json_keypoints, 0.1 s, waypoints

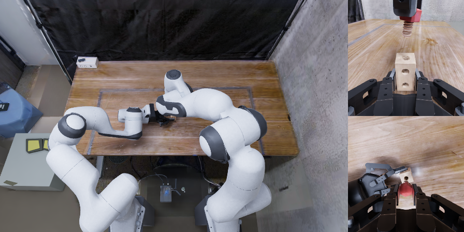R 538 2 140, 2 1 -100, -18 -98 -2, 22. L 540 12 30, 13 -94 -32, -99 -14 2, 28. Camera -91 2 1246, 46 0 -89, -1 -100 0
{"right": {"points": [535.3, 0.2, 259.9, 541.5, 22.1, 140.3, 534.2, -18.8, 139.6]}, "left": {"points": [524.5, 124.8, 68.0, 515.8, 8.8, 30.1, 563.3, 15.4, 29.3]}}

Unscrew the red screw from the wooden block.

{"right": {"points": [552.5, -21.5, 273.5, 544.0, 10.9, 157.9, 541.9, -9.0, 154.2]}, "left": {"points": [533.4, 157.5, 118.9, 533.1, 48.7, 67.3, 552.8, 52.2, 63.8]}}
